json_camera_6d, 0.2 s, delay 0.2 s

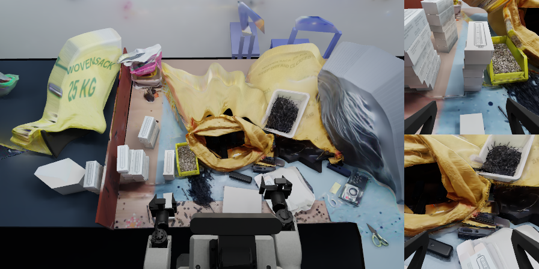R 319 199 1198, 0 -66 75, 100 -2 -1, 89. L -177 289 1241, -2 -68 73, 100 -2 0, 75. Camera 1388, -1 -47 -88
{"right": {"position": [0.319, 0.199, 1.198], "rotation": [-0.023, -0.747, -0.664, 1.000, -0.018, -0.014], "gripper": 0.089}, "left": {"position": [-0.177, 0.289, 1.241], "rotation": [-0.016, -0.732, -0.681, 1.000, -0.024, 0.002], "gripper": 0.075}}

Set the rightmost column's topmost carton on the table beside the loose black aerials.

{"right": {"position": [0.319, 0.199, 1.198], "rotation": [-0.023, -0.747, -0.664, 1.000, -0.018, -0.014], "gripper": 0.089}, "left": {"position": [-0.166, 0.353, 1.263], "rotation": [-0.049, -0.792, -0.609, 0.996, -0.081, 0.025], "gripper": 0.076}}
